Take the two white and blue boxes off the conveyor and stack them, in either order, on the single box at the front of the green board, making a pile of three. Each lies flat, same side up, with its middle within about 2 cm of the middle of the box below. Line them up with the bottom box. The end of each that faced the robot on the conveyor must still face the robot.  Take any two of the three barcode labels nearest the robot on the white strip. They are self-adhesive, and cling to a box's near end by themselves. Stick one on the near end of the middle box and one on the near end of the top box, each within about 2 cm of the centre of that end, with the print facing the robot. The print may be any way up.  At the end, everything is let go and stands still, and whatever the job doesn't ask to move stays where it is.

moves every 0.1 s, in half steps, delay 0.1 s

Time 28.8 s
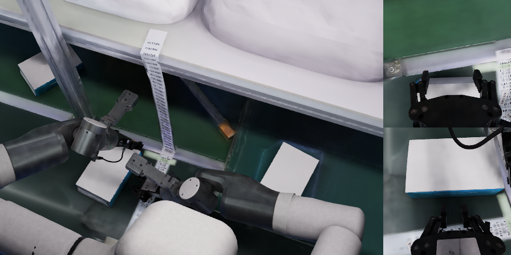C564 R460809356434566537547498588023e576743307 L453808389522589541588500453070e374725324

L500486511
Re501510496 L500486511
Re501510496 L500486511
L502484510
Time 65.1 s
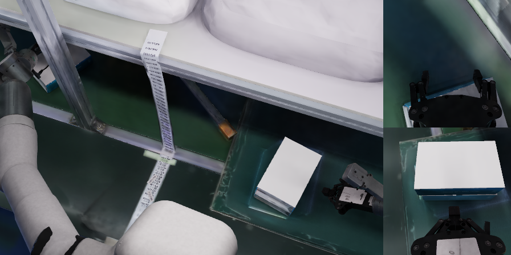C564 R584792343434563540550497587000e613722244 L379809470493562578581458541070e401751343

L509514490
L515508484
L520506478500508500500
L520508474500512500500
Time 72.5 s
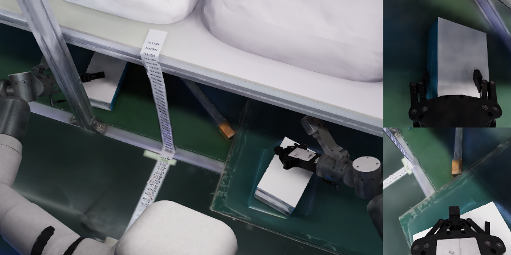C564 R553786371436557552574525563000e612725262 L424812443555564553583449477070e389751332

R477504519496506506500 L523490494497518497500
R474502518498504505500 L525490493497518497500
R483502512499504503500 L520490497499514496500
R483502512497504503500 L520490497499514496500
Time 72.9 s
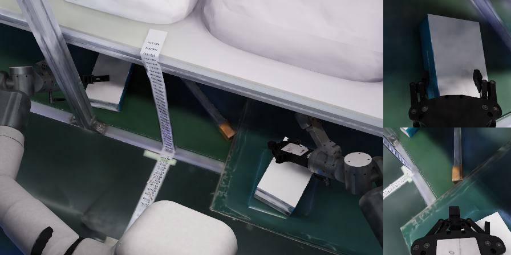C564 R550786375437556554575529559000e611726266 L429811441562565544578447468070e391749336

R476502515495506504500 L523492494499518496500
R473502520497506503500 L529490492497520497500
R479502512 L521490499499514498500
R481502511497502503500 L521488499499514496500
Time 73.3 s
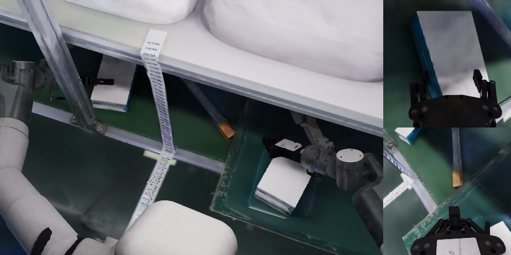C564 R546787378438556555577532556000e610727269 L433811438568565534573444460070e395747341

R482502515496506506500 L521492494499516496500
R478502516498506505500 L525490498499516496500
R481502513497504503500 L523492498499516496500
R481502513497502503500 L510484505501508497500
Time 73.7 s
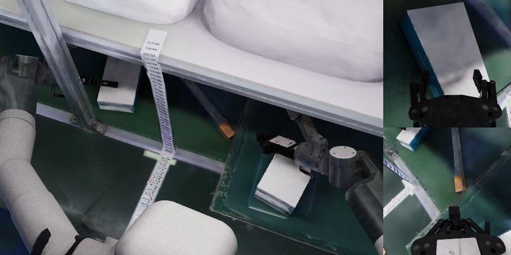C564 R542787381438555556578535552000e609729271 L437811436573564523566441453070e400745346

R484500514499504503500 L499480509
R485502512499504503500 L494478506
R486502507497502503500 L494480506
R489502506 L496484506
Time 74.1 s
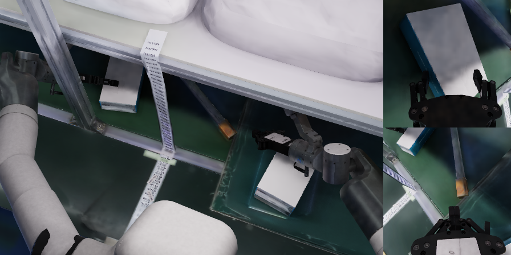C564 R540787383438555556579538549000e608729274 L437808436573564523566441453070e401744348

R492500507 L496484506
R490500508498502501500 L496484506e497486503
R490502508499504503500 L499482504
R489502506 L497484503
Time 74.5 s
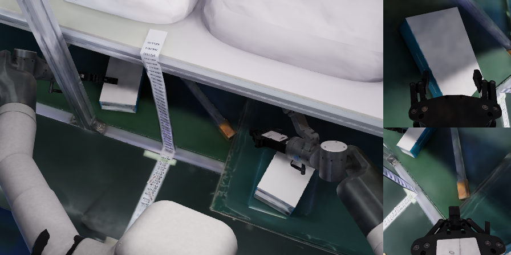C564 R538787385439555557579539547000e607730275 L436807436573564523566441453070e401743348

R491502505 L498484505
R491500505498502501500 L498484505
R493500505 L498486505
R491500503 L498486505
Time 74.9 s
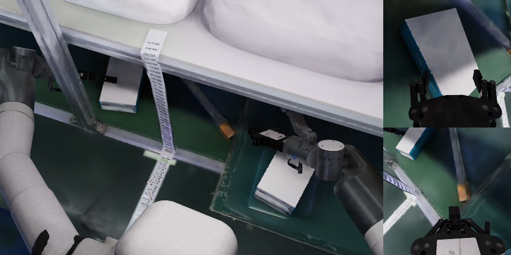C564 R538787386440555558580539546000e607731276 L436805437573564523566441453070e400742347

R491500503499500503500 L499486504
R493502505 L499486503
R495502504 L499486504
R493500505498502501500 L499486504
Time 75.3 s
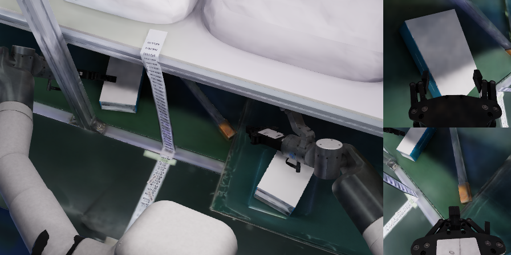C564 R536787386439555557579540546000e606731277 L436804437573564523566441453070e399741347

R493500505 L499486504
R491500503 L499486504
R492502503501502502500 L499484504e498486505
R493502505 L499484504e498486505
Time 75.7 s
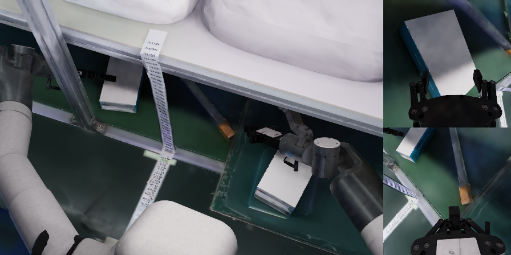C564 R536787388440555558580541544000e606731278 L436802437574563523565440453070e398741347

R492502503 L495490504
R492500503 L499490504
L499490504
L499492504
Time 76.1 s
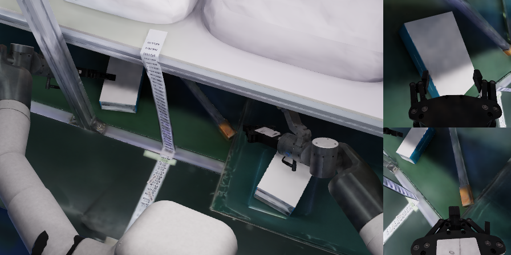C564 R535787388440555558580541544000e605732278 L436802437573564523566441453070e398739347

L499492504
L499494503
L499494503
L499496503
L501496502
